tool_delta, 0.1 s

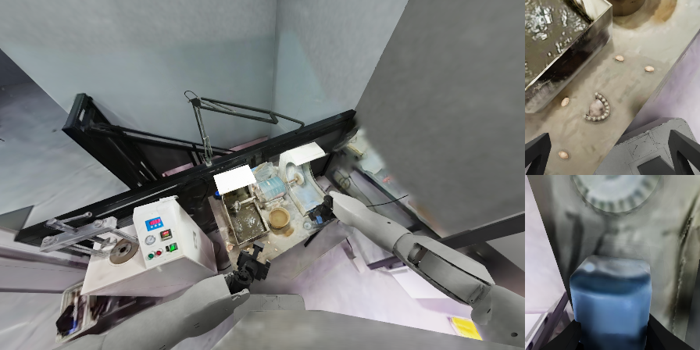R 370 903 384, 3 100 -6, -35 6 94, 37. L -21 785 145, 23 81 53, 92 0 -40, 89. Base. Camera 935, 0 78 63, 100 -1 0

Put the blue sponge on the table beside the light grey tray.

R500501502499500499517 L502498500500500500500 B500500500
